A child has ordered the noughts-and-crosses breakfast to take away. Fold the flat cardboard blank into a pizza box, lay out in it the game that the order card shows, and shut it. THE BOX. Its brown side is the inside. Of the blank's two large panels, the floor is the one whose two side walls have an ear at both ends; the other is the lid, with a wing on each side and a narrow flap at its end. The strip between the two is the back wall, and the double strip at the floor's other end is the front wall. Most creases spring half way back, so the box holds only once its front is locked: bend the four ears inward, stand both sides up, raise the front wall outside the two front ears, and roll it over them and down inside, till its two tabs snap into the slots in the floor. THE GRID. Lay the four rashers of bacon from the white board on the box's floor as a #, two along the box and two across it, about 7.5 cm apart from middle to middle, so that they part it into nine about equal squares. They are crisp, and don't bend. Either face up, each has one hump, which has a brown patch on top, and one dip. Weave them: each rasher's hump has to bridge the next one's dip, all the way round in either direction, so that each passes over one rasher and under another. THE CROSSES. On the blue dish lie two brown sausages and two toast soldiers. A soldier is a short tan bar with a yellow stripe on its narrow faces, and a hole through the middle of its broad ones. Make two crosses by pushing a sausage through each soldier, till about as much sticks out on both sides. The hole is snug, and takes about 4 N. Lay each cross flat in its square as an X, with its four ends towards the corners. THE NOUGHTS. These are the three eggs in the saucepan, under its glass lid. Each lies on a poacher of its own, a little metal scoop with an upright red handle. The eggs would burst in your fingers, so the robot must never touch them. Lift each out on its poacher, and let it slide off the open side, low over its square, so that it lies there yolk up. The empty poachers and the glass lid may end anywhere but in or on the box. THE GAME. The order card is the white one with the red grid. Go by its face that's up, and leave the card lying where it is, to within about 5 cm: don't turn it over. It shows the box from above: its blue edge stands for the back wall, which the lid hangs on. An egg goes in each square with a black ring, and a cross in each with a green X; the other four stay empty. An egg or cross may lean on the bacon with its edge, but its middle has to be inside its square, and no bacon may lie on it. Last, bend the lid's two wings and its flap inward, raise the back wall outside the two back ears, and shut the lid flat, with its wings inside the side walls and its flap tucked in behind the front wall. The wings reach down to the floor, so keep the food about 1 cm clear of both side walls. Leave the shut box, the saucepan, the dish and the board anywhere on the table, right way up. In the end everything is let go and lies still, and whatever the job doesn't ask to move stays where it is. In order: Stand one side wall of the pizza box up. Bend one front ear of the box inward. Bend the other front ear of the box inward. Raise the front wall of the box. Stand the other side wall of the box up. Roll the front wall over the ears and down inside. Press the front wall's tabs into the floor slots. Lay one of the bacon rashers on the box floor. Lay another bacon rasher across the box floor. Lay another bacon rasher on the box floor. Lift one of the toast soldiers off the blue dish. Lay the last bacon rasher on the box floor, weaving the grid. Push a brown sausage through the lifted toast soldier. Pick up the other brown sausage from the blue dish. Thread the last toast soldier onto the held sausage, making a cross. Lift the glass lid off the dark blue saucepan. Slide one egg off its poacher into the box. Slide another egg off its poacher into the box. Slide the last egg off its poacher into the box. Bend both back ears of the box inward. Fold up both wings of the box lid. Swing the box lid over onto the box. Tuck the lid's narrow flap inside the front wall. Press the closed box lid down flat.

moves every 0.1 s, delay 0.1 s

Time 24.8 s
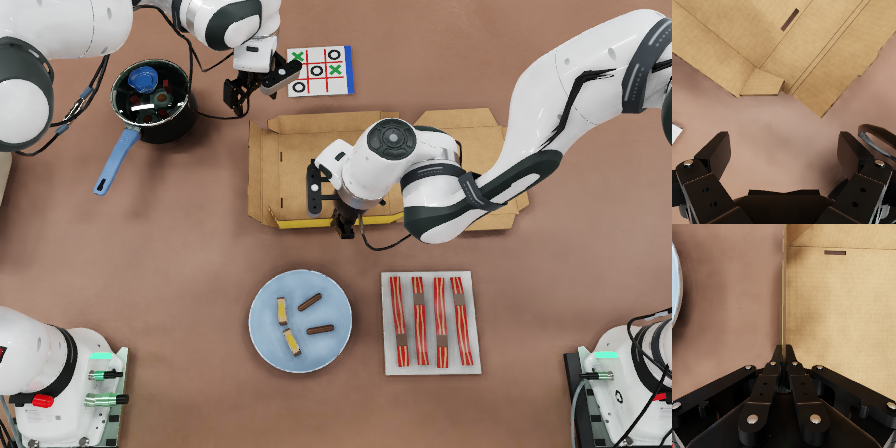C568 R492754351475597502495496600004e601622337 L449744414485598485428479434086e390622342

L498498498
L498498498
L498498498
L498498498
L498499498
L498500498
L498501498
L499501498
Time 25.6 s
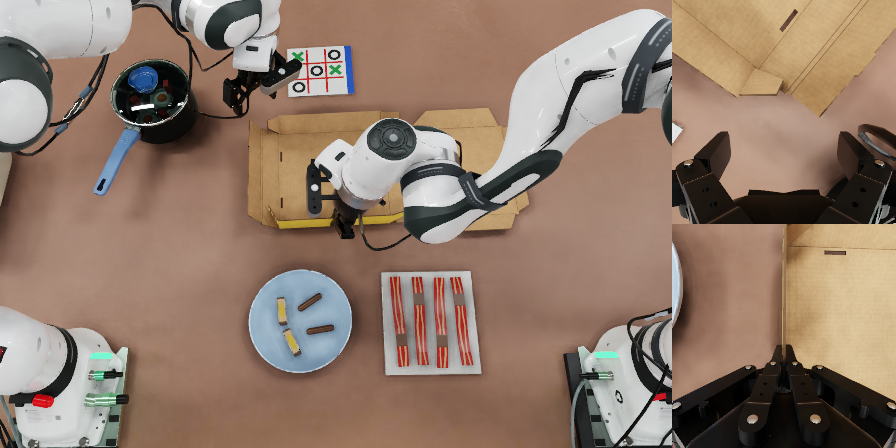C568 R492754351475597502495496600004e601622337 L449743414484598485428478434086e390622341

hold
hold
hold
hold
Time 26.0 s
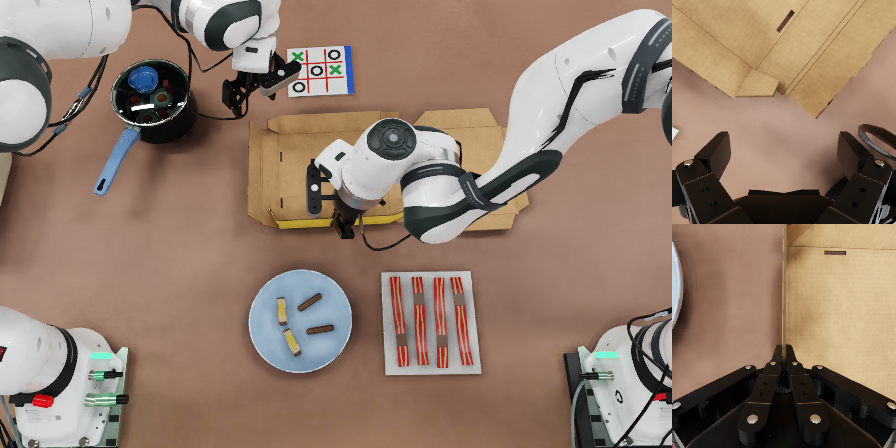C568 R492754351475597502495496600004e601622337 L448743413484598485428478434086e390622341

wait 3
L501512501
L501524501
L503532500
L504537501
L508535500
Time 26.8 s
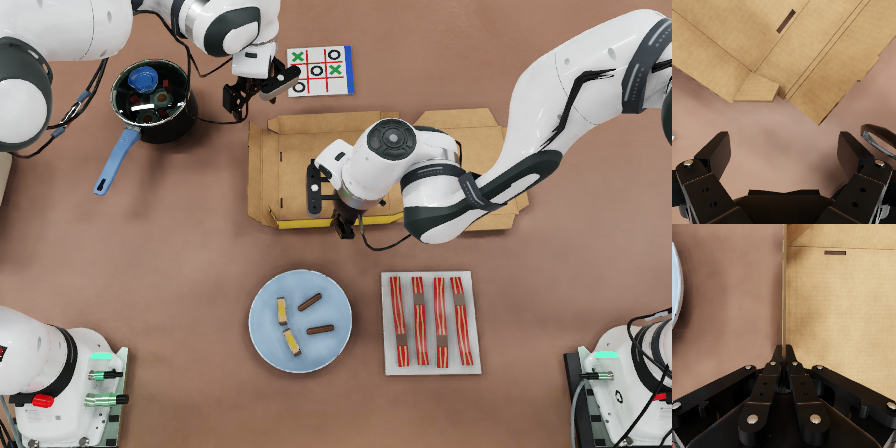C568 R492754351475597502495496600004e601622337 L448747412485598485427479435086e390622342

L511530500
L514522497
L515515494
L515510492
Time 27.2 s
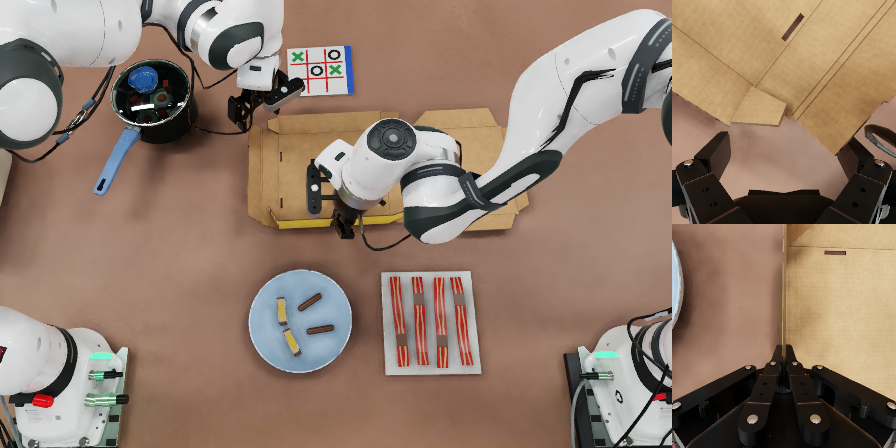C568 R492754351475597502495496600004e601622337 L450754410486598484427479435086e391625343

L514508489502499500500
L512506487
L510505482503499499500
L509503478
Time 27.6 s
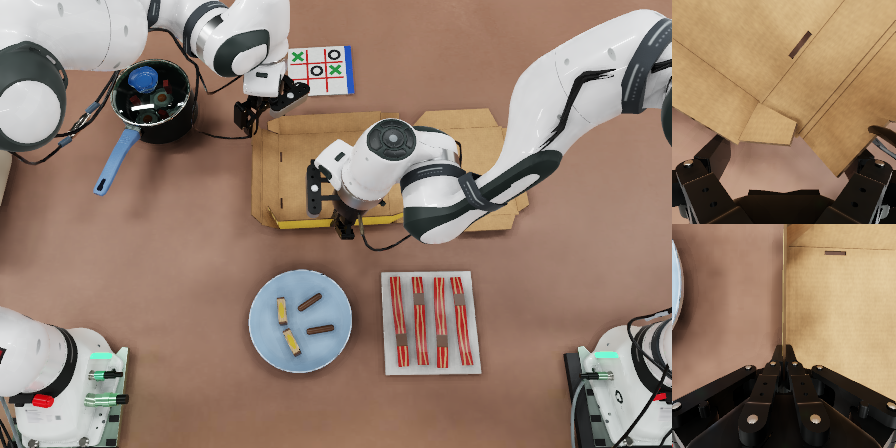C568 R492754351475597502495496600004e601622337 L453755408487598486427481434086e392625343

L507501475503500499500
L506499473503499499500
R500500502 L505498473503498498500
R500500502 L504498477501491500500
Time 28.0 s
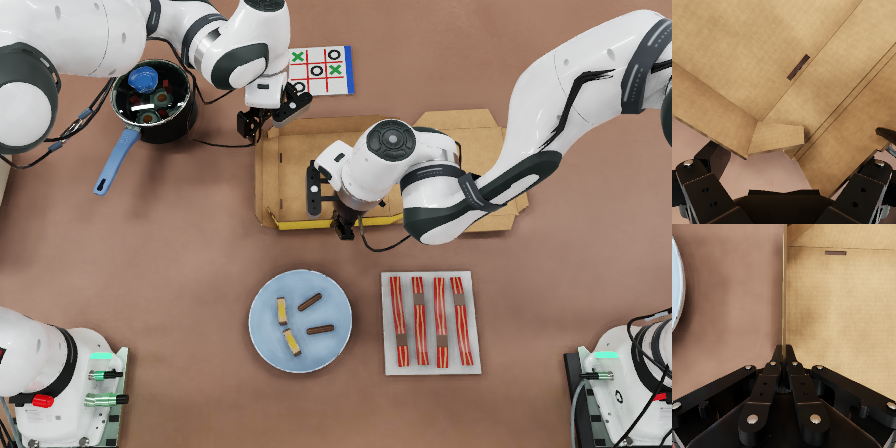C568 R492754351475597502495496600004e601622337 L455755404489599489427485433086e392622341

R500500502 L505499481500484501500
R500499502 L508499484498477502500
R500499502 L511500486497473501500
R500499502 L514500486496470501500
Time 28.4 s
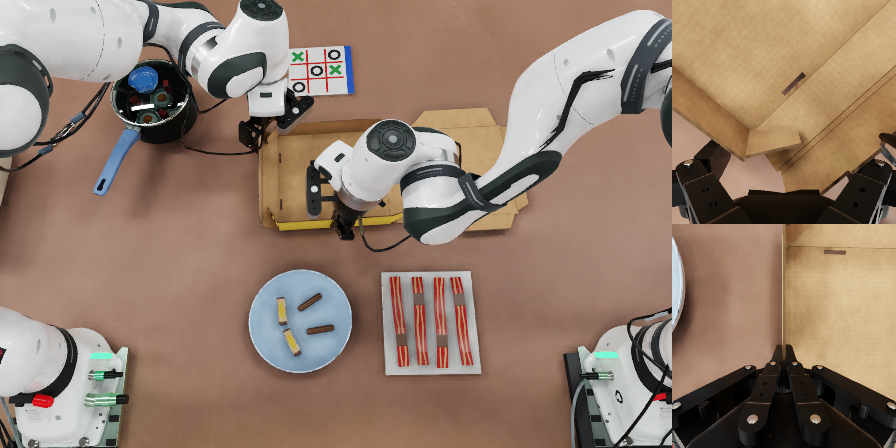C568 R492755351475597502495497600004e601623337 L456755400490599489438486423086e391619339

R500499502 L515500487496469501500
R499499501 L516500488496471501500
R498498500 L518499488496474501500
R498498500 L519498489492481501500
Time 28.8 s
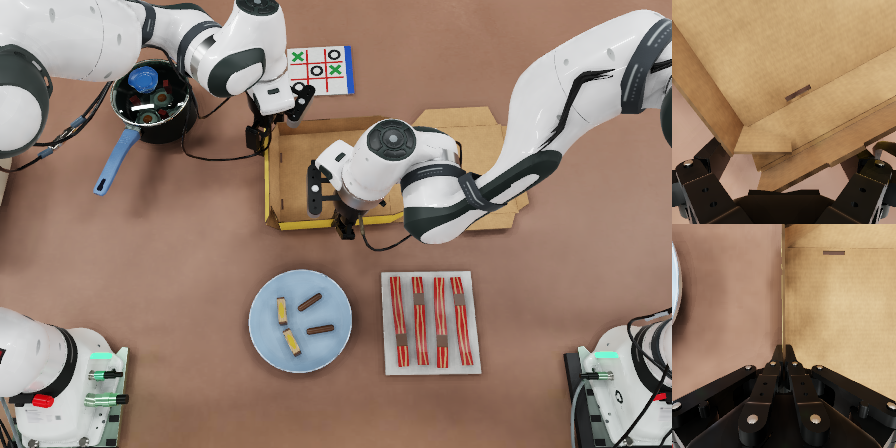C568 R492755351476597502495496600004e601623337 L456754399493599486462484409086e391619338

R498498500 L518498489488487502500
R498498500 L517498492487491503500
R499498500 L517500496487493502500
L520504497489490501500
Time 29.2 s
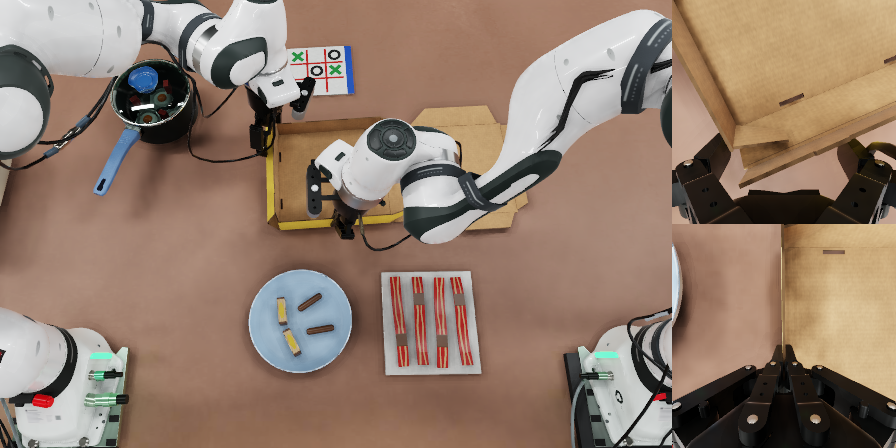C568 R492755351475597502495496600004e601623337 L457751397492597477475476406086e392619339

L522508496492486500500
L524510496495482499500
L525510496497480499500
L524510497499481498500
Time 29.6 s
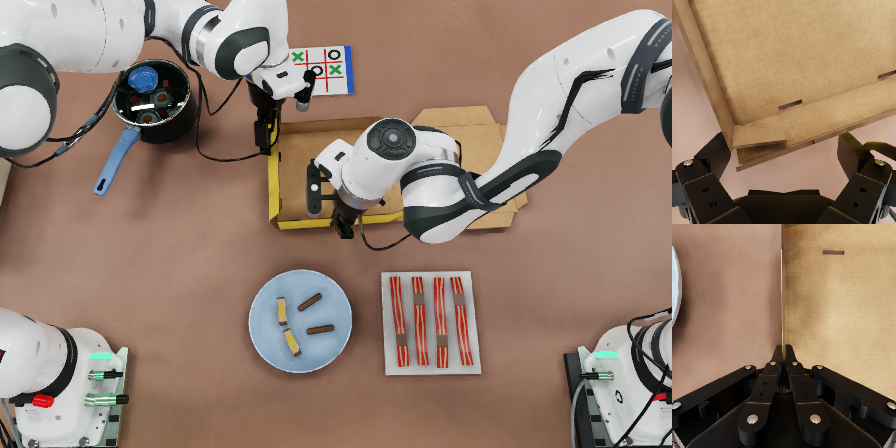C568 R492754351475597502495496600004e601623337 L458751397495596473488473405086e392621340

L524511497500482498500
L521512497503486498500
L517513496505490498500
L513512495504493499500
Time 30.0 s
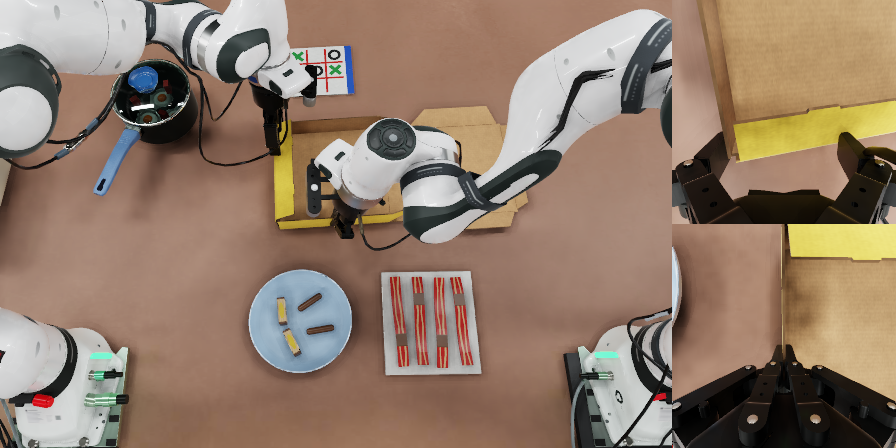C568 R492754351475597502495496600004e601623337 L462752397499597475500475403086e393621340

L508510495503496500500
L506505501502497500500
L506503506
L504504510500495500500
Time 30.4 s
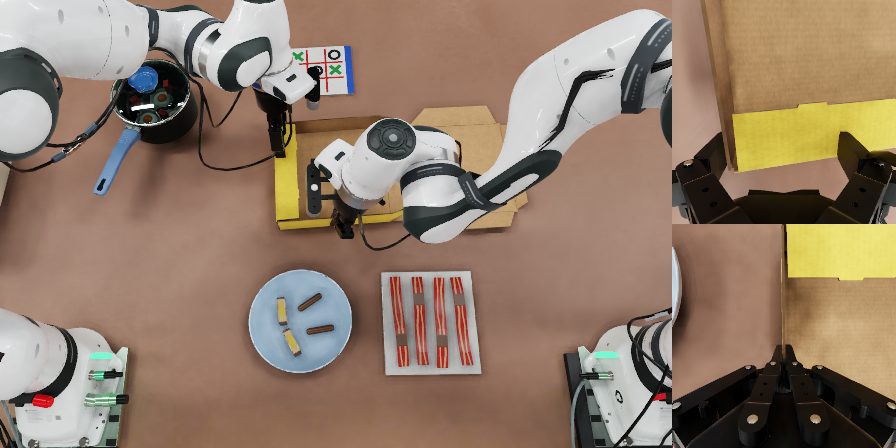C568 R492754351475597502495496600004e601623337 L463752397501598479502479402086e394620339

L504504513500493500500
L502506512500488500500
L501508510500483500500
L502508507500486500500
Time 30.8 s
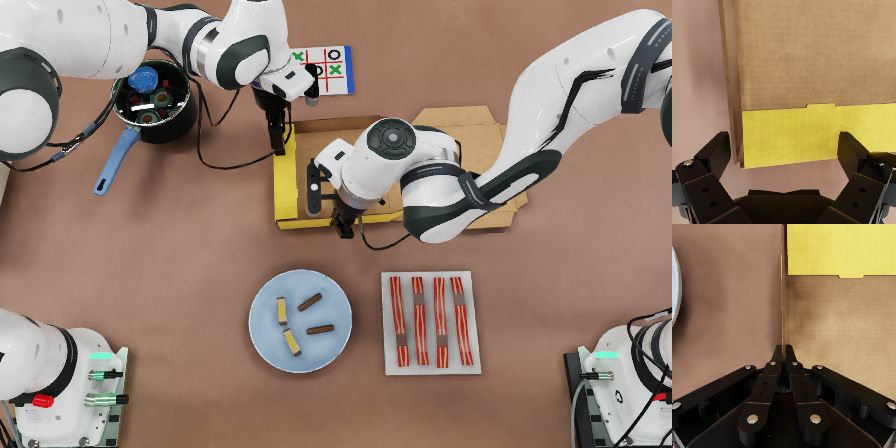C568 R492754351475597502495496600004e601623337 L462752399502598479510479403086e393620339

L503508505500491500500
L504508503500495499500
L505508502500496499500
L505508502500497499500
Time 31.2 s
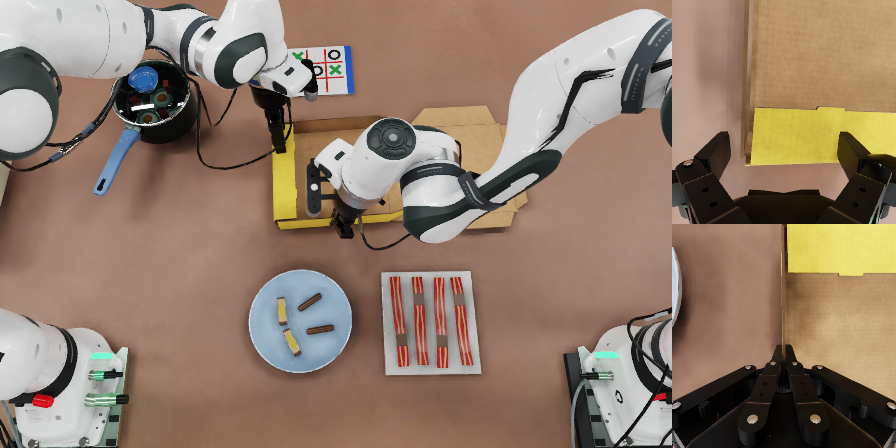C568 R492754351475597502495496600004e601623337 L462752400503598480516479403086e393620339

L504508502500497499500
L504508501
L504508501
L504508501
L504508501
L504508501
L504508501
L504508501
L504508501
L504508501
L504508501
L500508500499485500500
L496509498499473500500
L491508496500463500500
L488507493500457500500
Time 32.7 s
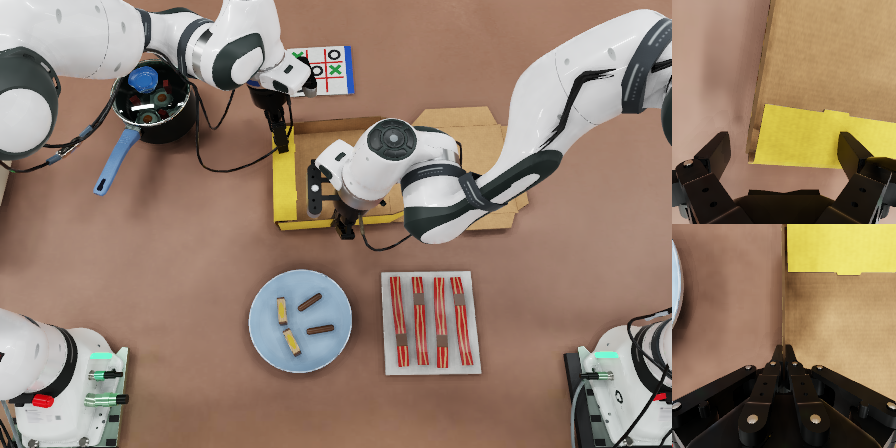C568 R492755351475597502495497600004e601623337 L462753400506598480530479407086e393619338

L487504489500454500500
L486502486500453500500
R499499502 L487501484499453501500
R499499502 L488500482499453501500
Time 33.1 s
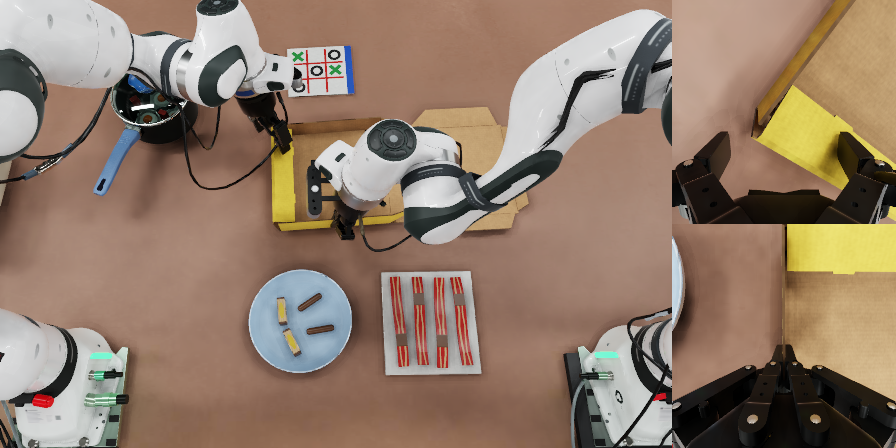C568 R492755351475597502495497600004e601622337 L459754398516598485568479430086e391615335

R499500502 L490500481499453501500
R500500503 L492500480499453501500
R500500503 L495500479499453501500
R500500503 L497500479499453501500
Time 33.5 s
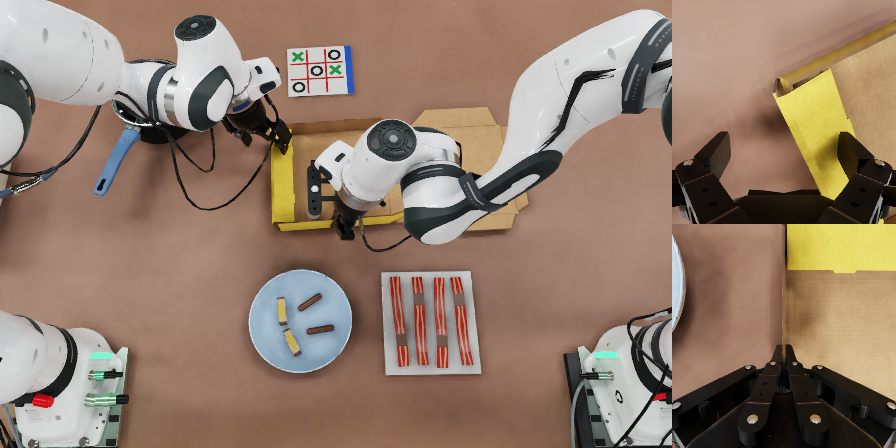C568 R492754350475597502495497600004e601622337 L455754394521598496595479476086e392610328

R500500503 L503497484499467499482
R500500503 L508493489499481497482
R500500503 L512491494499491495464
R500500502 L511494497498495494480
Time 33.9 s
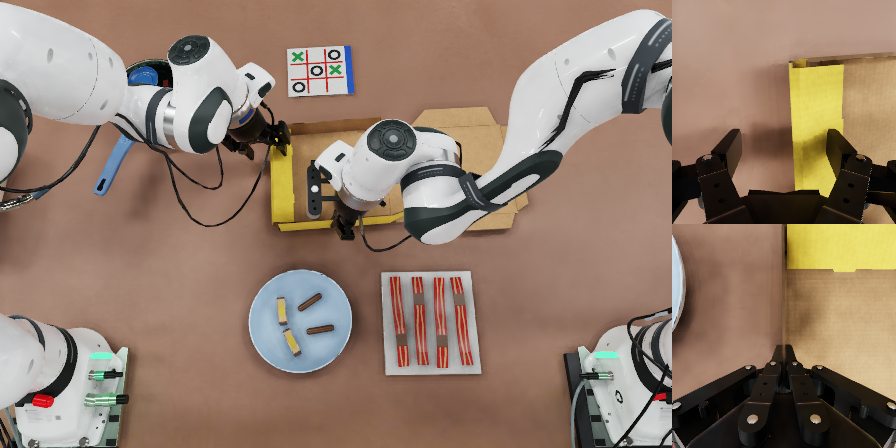C568 R492754351475597502495497600004e601622337 L457753390523597502597477500069e393607324

R499500502 L515495499499497491465
R500500502 L517497500499498490481
L516500501499499493482
L514503501499500498500
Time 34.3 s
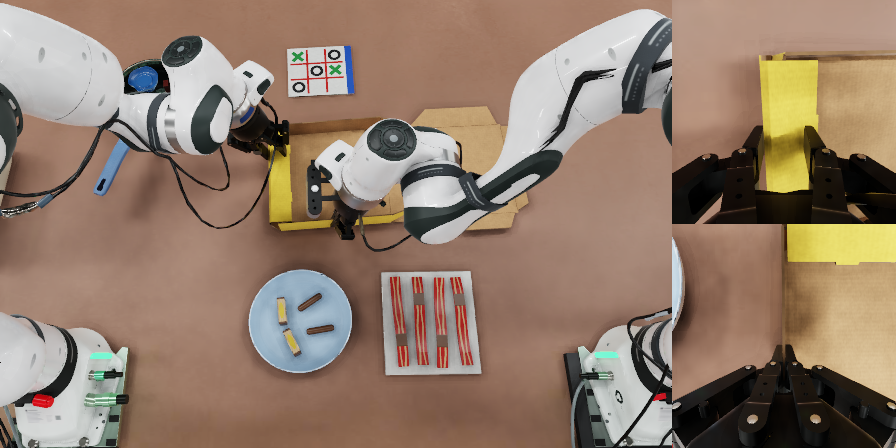C568 R492754351475597502495497600004e601622337 L461750390530595502595470504034e392606324

L513508501498500507500
L513511501498500515500
L512513501497500521500
L511515501497499523500
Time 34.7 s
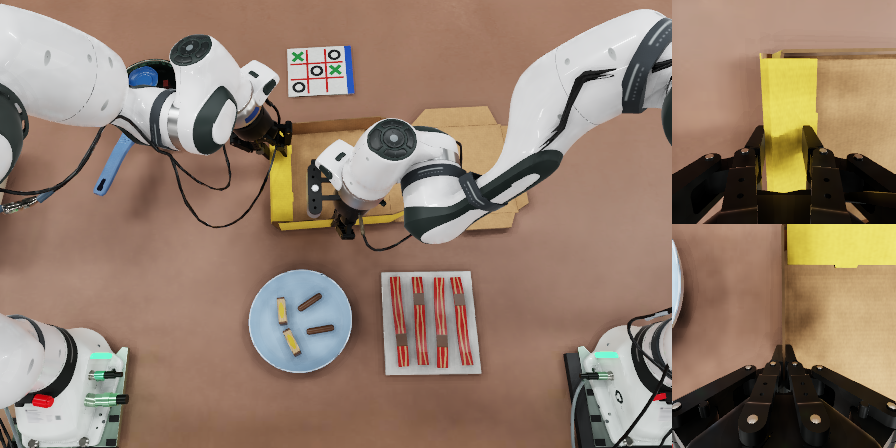C568 R492754351475597502495497600004e601622337 L462750389523597502597477504032e395606322

L508517502497499520495
L506519505498500517495
L503519507498500512493
L500519508499500508500
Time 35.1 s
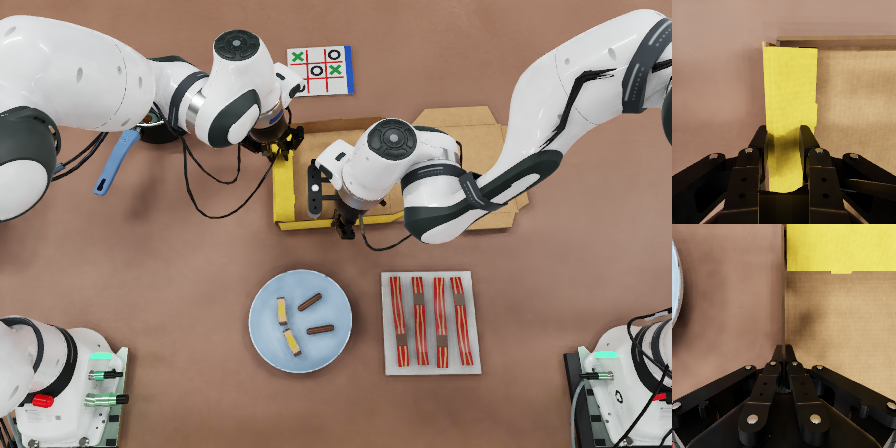C568 R492754351475597502495497600004e601622337 L462751388505600501600494504028e402607319

L500518508499500505500
L500517507499500504500
L500516507499500504500
L500516507499500504500
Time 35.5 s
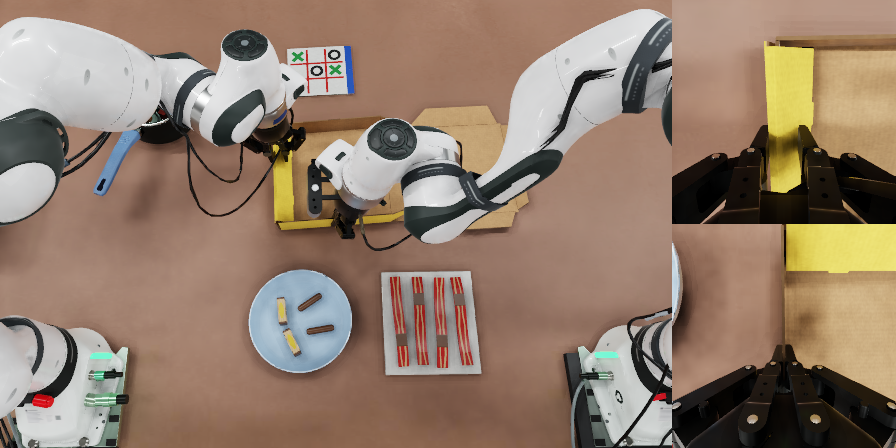C568 R492754351475597502495496600004e601622337 L462751388503600500600497504026e403608319

L500516507499500504500
L500516507499500504500
L499514507500500504475
L499511506500500504475
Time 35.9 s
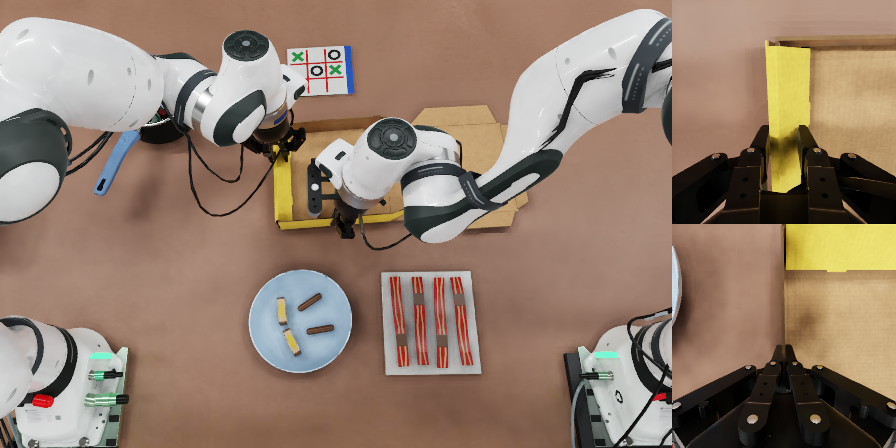C568 R492754351475597502495496600004e601622337 L462753388502600500600498504025e404609319

L500507505500500503475
R500501497 L501504505500500502488
R500500497 L501503504500500501489
R500500497 L501503504500500501489
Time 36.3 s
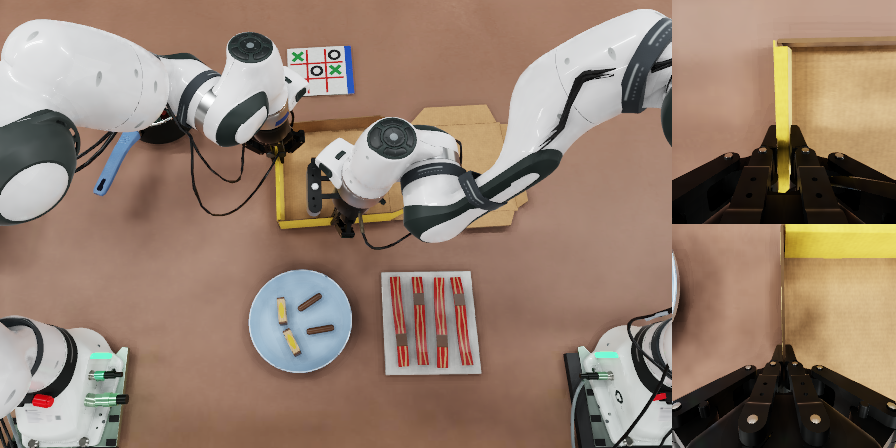C568 R492754352475597503495496600004e601622337 L461754389501600500600499504012e405610320

R500500497 L501503504
R500500497 L501503504
R500500497 L501503504
R500500497 L501503504
R500500497 L501503504
R500500497 L501503504
R500500497 L501503504
R500500498 L501503505
R500500498 L501503505
L501503505
L501503505
L501503505
L501503505
L501503505
R501500499499500499530 L501503505
R501500499499500499530 L501503505
R501500499499500499530 L501503505
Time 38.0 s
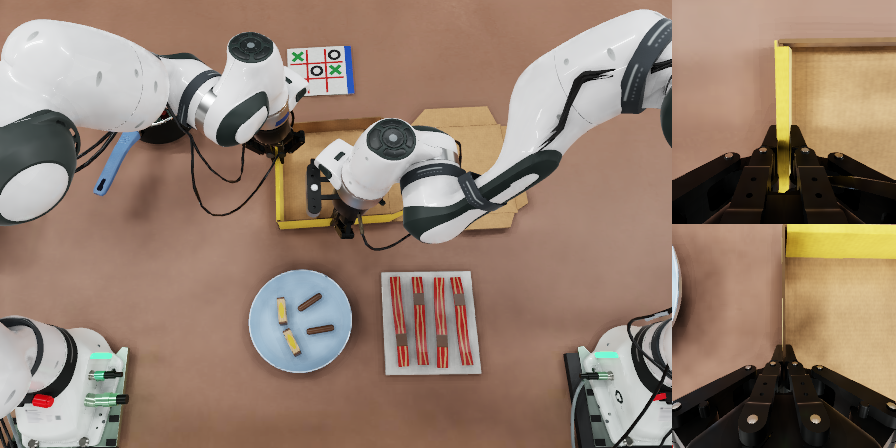C568 R492754351475597502495496600010e601622337 L461754388501600499600499504011e405610320

R501500502500500500517 L501503505
R502501505 L502503504
R502501506 L502503504
R502501506 L502503504
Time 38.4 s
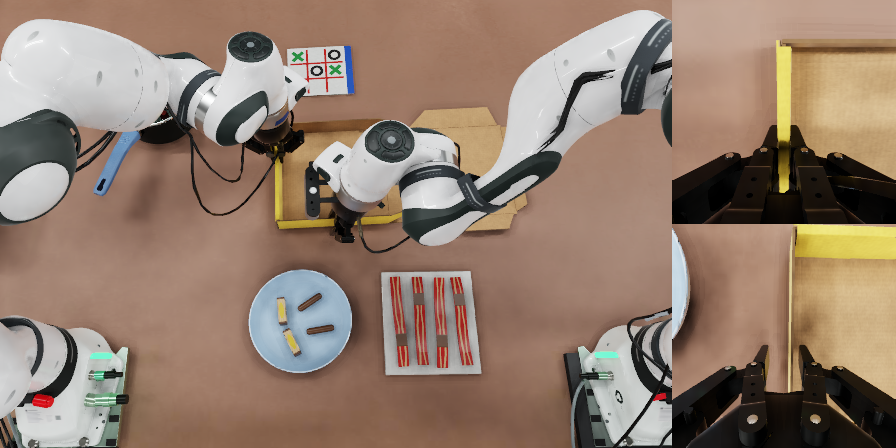C568 R491754350475597502495497600034e601622337 L461754389501600500600500504011e405610320

R502501505 L502503503
R500500504 L502503503
R499499503 L502503502
R499499502 L502503502
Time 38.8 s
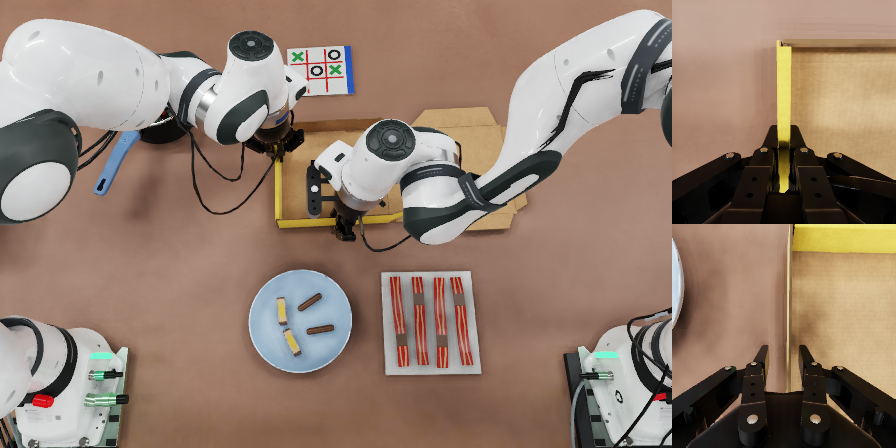C568 R492755351476597502495497600034e601622337 L461754389500600499600500504010e405610320

R498499501 L502503502
R498494501 L502503502500500500524
R498488500 L502503502500500500524
R499479500 L502503502500500500524
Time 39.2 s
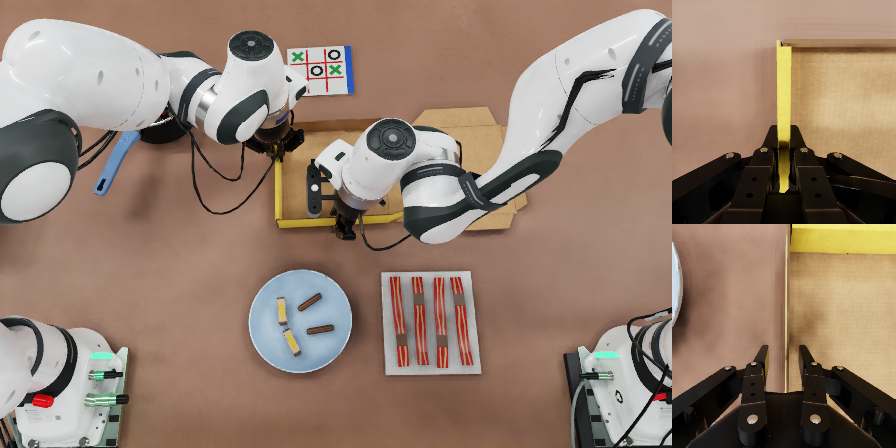C568 R492754351476597502495496600034e601622337 L461754389500600499600500504015e406611320

R499471499 L503501502501500500514
R507468490497507498500 L505497502
R515468480495515496500 L505494501
R525478467494526494500 L504488500
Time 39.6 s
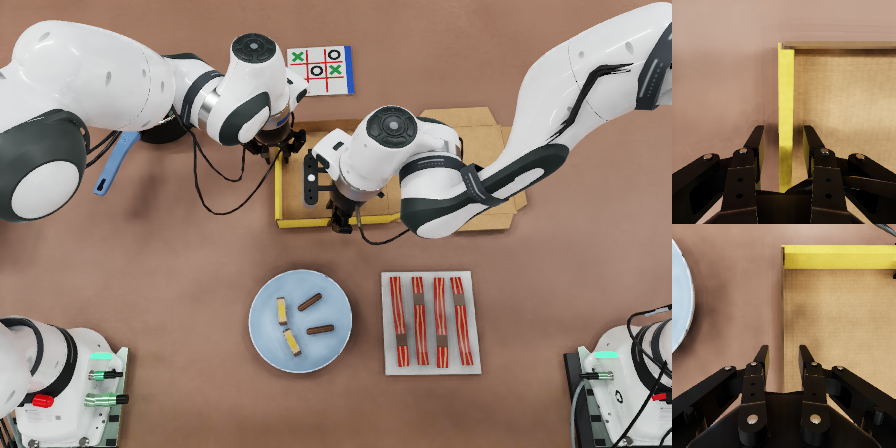C568 R490746351474597501498498600034e603619334 L461757390499600499600501504034e407612321

R532488458493535492500 L501484499
R537497452493540491500 L499474499
R537502450493542491500 L497466497
R536503451494543492500 L496463482499506500500
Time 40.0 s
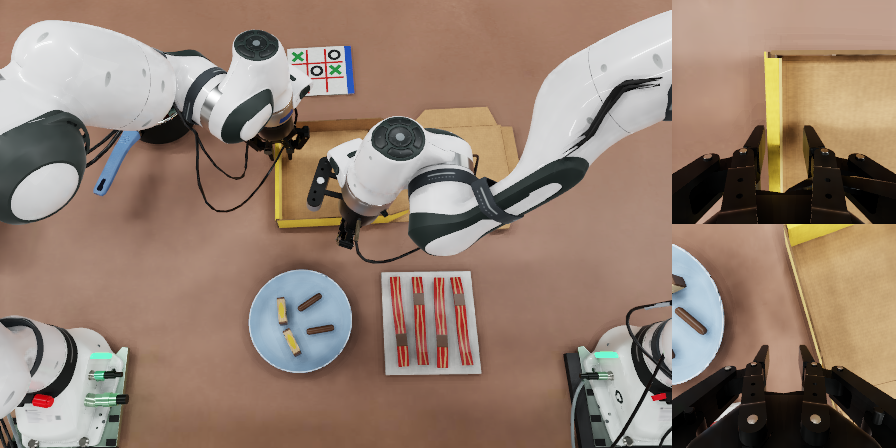C568 R497743340480598500531507595034e605611326 L463754391500600501600500504034e406611320

R534504454495544492500 L496463466499512501500
R533503456497544493500 L496473441499524501531
R531503456498544493500 L496484420498533500531
R530502456498544493500 L494492407498539500531
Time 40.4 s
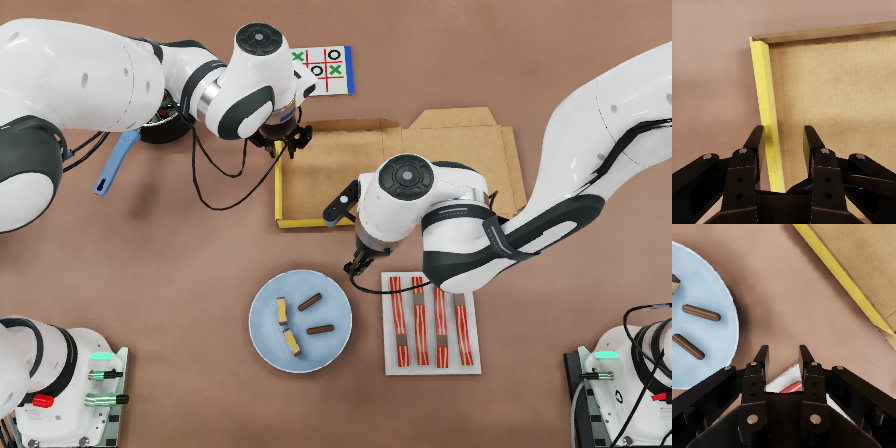C568 R507745325489599499569509572034e604604316 L465747385499600501600501490041e404607316

R530502456499544494500 L492495405499542499518
R530502456500544494500 L490496406500543499506
R530503456501544494500 L489495409500544499500
R527502460501535495500 L489494411500544499500
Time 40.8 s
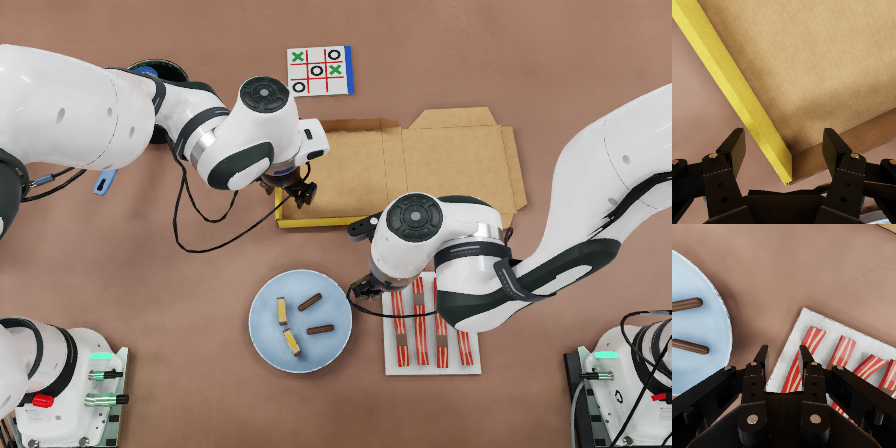C568 R516747311496600498594504535034e603600306 L467748359499600499587501450065e400601307

R524502465502527496500 L489494412501544499500
R516500478502517498500 L489494414501544498500
R509499488502510499500 L489495415501544498500
R504499495501506500500 L489495419501542499500
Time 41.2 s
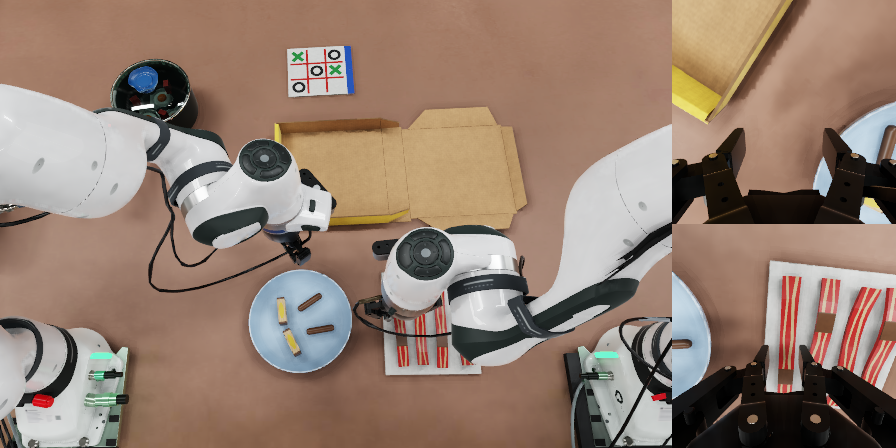C568 R522748302500600499599500510034e603597299 L469749333499600498557499418065e398597299

R501499497501504500500 L488495424502540499500
R500499497 L488494439502531499500
R500499496 L488494452502523499500
R500499496 L487493474502514499500
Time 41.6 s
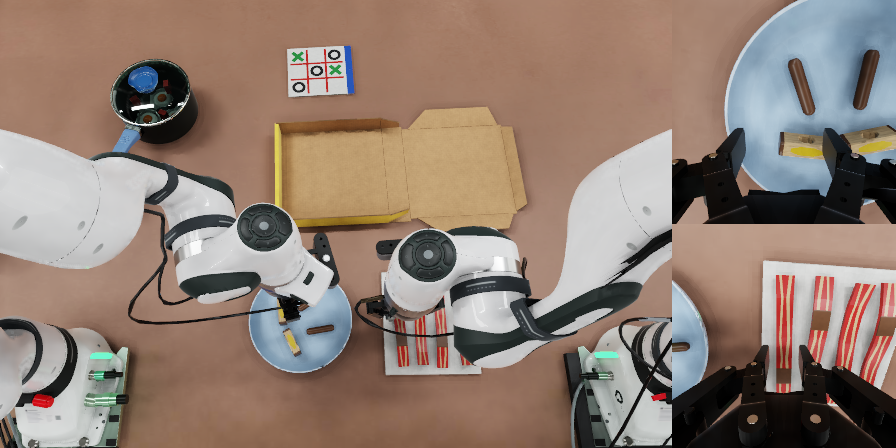C568 R523748302501600500600499507034e603597297 L469750310499600498523498403065e397595293

R500499497 L487492490502508499500
L487492499502504499500
L487492502502503499500
L487493502502503499500
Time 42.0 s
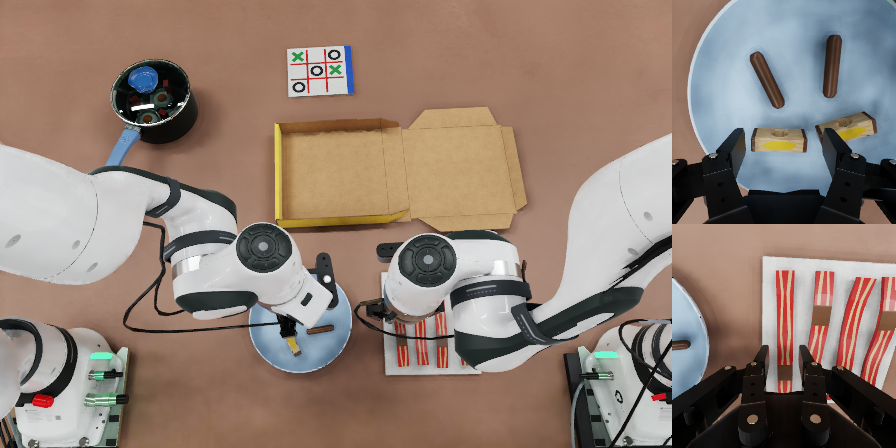C568 R523747300501600500600499506034e603597297 L469750305499600498516498401065e396595291

L487493502502503499500
L488493502
L491493502
L495495502
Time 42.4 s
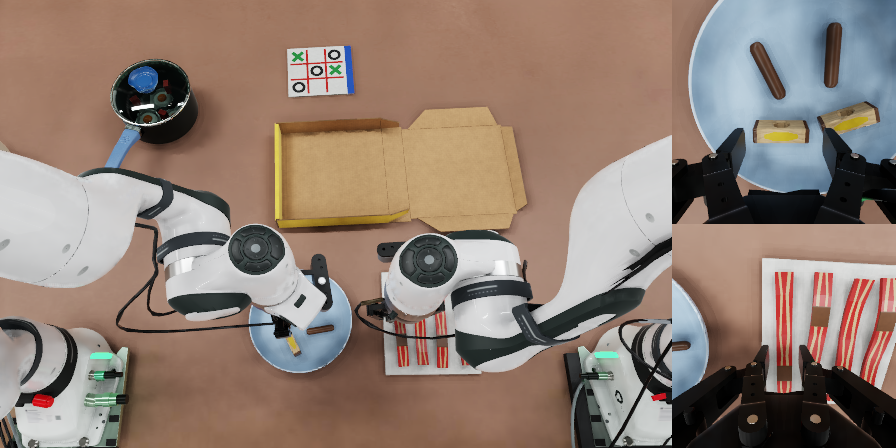C568 R523747301501600501600499506034e604597296 L467749305499600499514499401065e395594290

L499497501
hold
L503502499
L503503499
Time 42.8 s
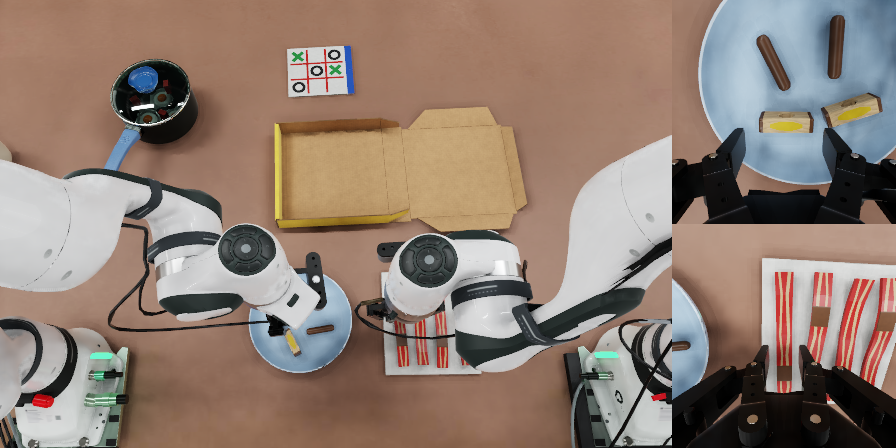C568 R523747301501600501600499506034e604597296 L465747305500600501513501401065e392593288

L503503499
L503503499
L503503499
L503503499
L503503499
L503503499
L503503499
L503503499
L503502499
L503501500
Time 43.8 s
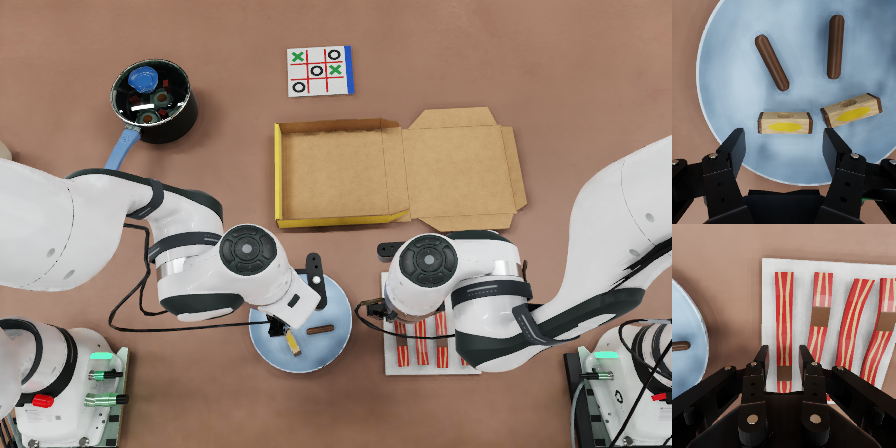C568 R523747301501600501600499506034e604597296 L465748305500600500513500401065e393593289

hold
hold
hold
hold
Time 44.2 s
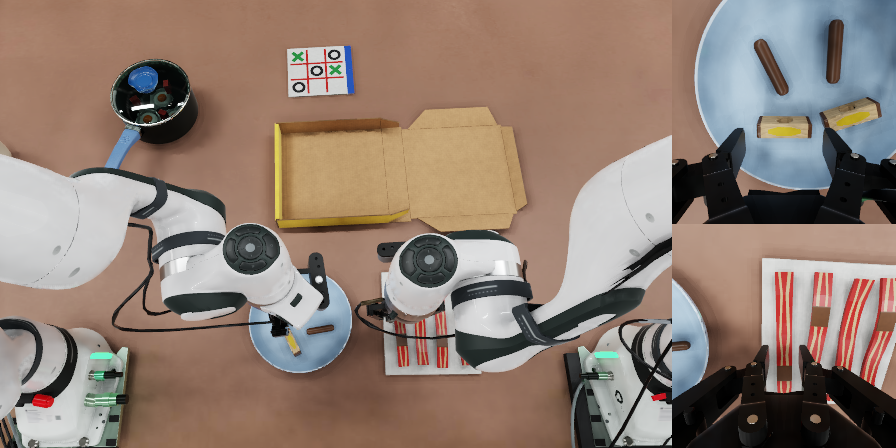C568 R523747301501600501600499506034e603597296 L466748305500600500514500401065e393593289

hold
R500507499
R500513499
R500516499
R499518499
R498515498
R498511498
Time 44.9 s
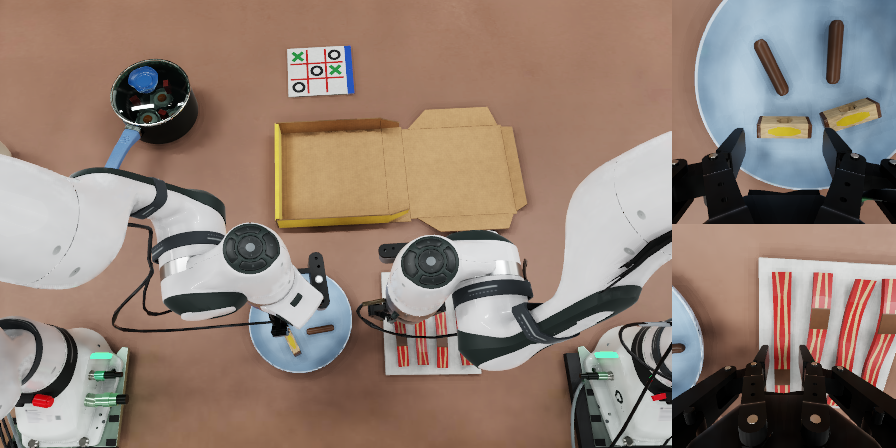C568 R524750301500600500600500506034e602597298 L466748305500600500514500401065e393593289

R497508499
R496505500
R496504500
R496504500
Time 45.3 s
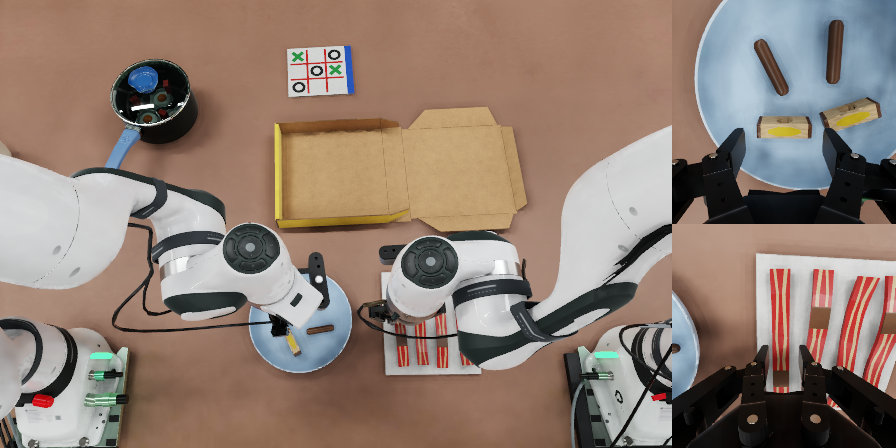C568 R524751300501600500600499506034e601598299 L466748305500600500514500401065e393593289

R496504500
R496504500
R496502500
R497504500
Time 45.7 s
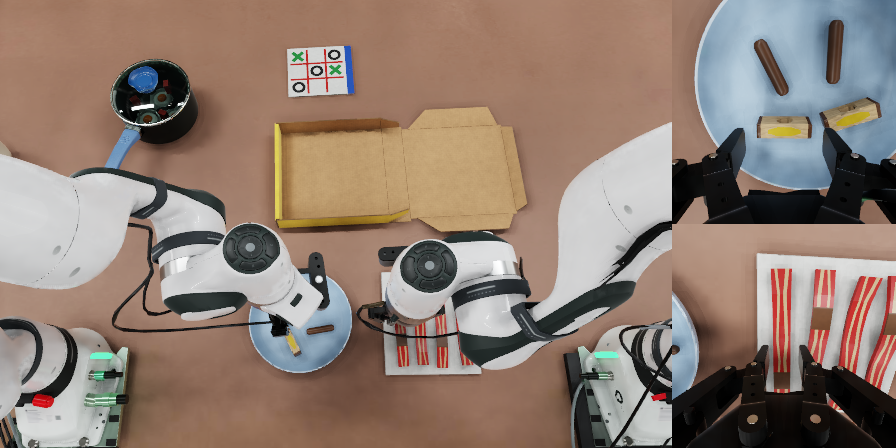C568 R524752300501600501600499506034e601599300 L466748305500600500514500401065e393593289

R499505500
R500507500
R500507500
R500506500
